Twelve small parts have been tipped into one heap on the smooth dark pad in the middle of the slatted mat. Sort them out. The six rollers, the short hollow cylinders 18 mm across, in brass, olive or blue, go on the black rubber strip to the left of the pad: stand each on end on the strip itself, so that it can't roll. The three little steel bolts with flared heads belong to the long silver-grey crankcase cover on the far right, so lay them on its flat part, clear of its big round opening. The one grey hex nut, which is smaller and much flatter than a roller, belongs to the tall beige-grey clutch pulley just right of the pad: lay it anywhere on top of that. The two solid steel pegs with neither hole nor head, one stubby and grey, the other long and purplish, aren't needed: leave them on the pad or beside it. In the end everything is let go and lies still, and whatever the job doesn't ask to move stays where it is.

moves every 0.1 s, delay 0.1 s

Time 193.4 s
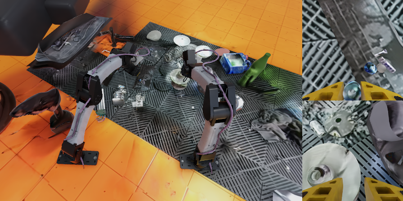C558 R560684416525574563591505459023 L473697426526589537581501441017

R467484507506478503500 L471478537511483492500
R466483508506478503500 L470479539511483492500
R466485507506478503500 L469481538511483492500
R466485507506478503500 L469483536511484493500
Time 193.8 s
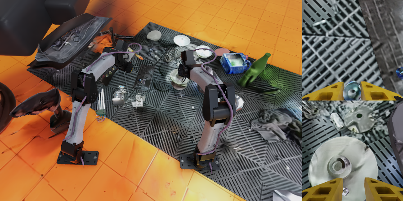C558 R553684417512574566597506476023 L461696433522587544590499456017

R465486507506478503500 L468485536510484493500
R464487507506477503500 L467485536510483493500
R465489507506478504500 L469486536510483493500
R464491507506477504500 L468489538511483494500
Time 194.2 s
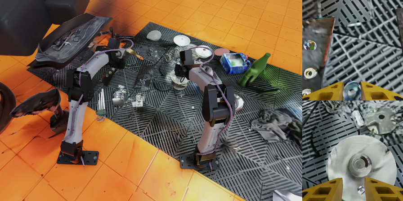C558 R546683418499573568599507493023 L448696439517585550596497473017

R464493507505477504500 L468492540511483494500
R465495507504477503500 L469496540510484495500
R461499508504475503500 L471505539509484495500
R456500510504472503500 L473516535508485495500
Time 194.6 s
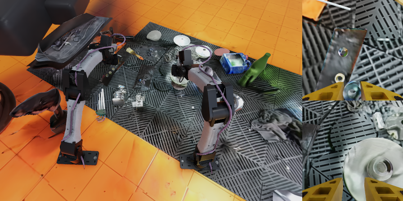C558 R539684419487573567599509510023 L437693446511582557599494489017

R453497511505470504493 L484516526506489497500
R451495512506469505493 L493511521506494498500
R451495510506468505495 L500506517506497499500
R452497509505468505500 L503504516506499499500
